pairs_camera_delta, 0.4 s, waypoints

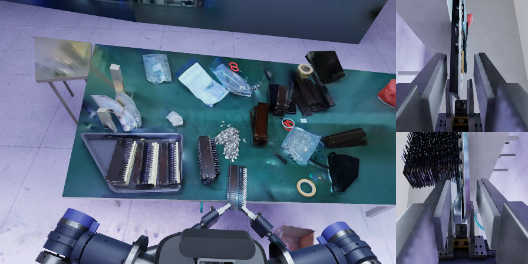R 252 425 1332, -67 -62 41, -1 56 83, 19. L 166 412 1336, 82 -46 34, 2 -56 -83, 20. Camera 1339, 2 -56 -83

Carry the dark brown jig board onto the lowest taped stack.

R: position x=-2 y=+0 z=+0 rotation rx=-0.2 ry=-0.2 rz=-0.1 grip=-18 | L: position x=+0 y=+1 z=+0 rotation rx=+0.1 ry=+0.0 rz=+0.0 grip=-18
